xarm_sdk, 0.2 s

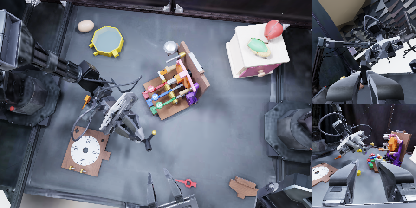R -188 -23 152, 90 42 13, 41 -91 9, 35. L -100 41 159, -68 -70 19, -67 51 -54, 5. Camera -128 -18 718, 23 4 -97, 13 -99 -1
right.set_servo_cartesian([-187.8, -22.6, 152.2, 36.0, -81.0, 168.8])
right.set_gripper_position(436)
left.set_servo_cartesian([-100.1, 41.2, 158.6, -70.8, -54.9, 120.0])
left.set_gripper_position(68)

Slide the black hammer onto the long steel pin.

right.set_servo_cartesian([-187.8, -22.6, 152.1, 35.5, -81.2, 169.3])
right.set_gripper_position(425)
left.set_servo_cartesian([-107.8, 34.8, 159.0, -68.5, -52.9, 117.6])
left.set_gripper_position(0)
